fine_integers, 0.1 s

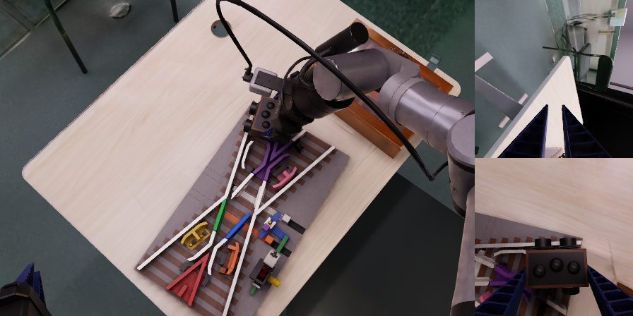R 512 -321 74, 36 36 -86, 69 -72 -1, 80. L 439 207 116, 80 -14 -59, 58 -7 81, 21. Camera 169 -56 1024, 29 -16 -94, -48 -88 0
51240,-32060,7416,-26454,-10592,-7161,8003,43895,20665,11555,17411,15064,7433,2060

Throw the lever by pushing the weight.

50835,-32518,9721,-26793,-9984,-7306,3914,42765,18164,13060,17256,15681,6592,2166
